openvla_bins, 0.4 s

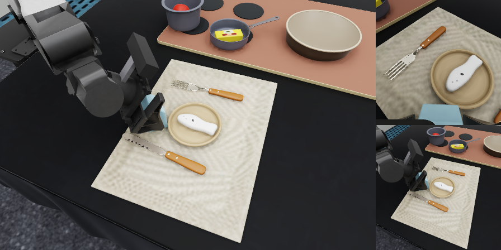R -77 -23 554, 72 15 68, 36 76 -54, 73. Camera 468, -2 -58 -82

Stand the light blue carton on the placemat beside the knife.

129 127 129 128 128 128 251
